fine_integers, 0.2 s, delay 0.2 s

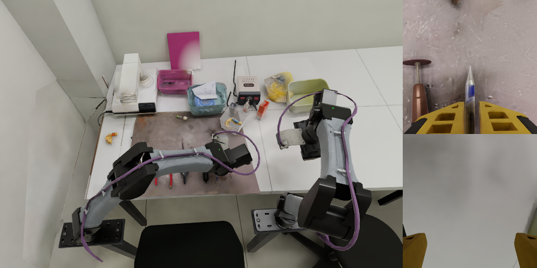R 213 -406 161, 23 -8 -97, 97 5 23, 72. L 232 -122 36, 55 -3 -84, -11 -99 -3, 8. Camera -184 -47 891, 53 -2 -85, -6 -100 -2
21315,-40607,16111,20130,21025,1479,7179,23238,-12231,3557,-30047,1741,-8970,762

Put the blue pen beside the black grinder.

21309,-40584,16104,20124,21039,1494,7248,23431,-12591,2199,-29770,-349,-10272,0
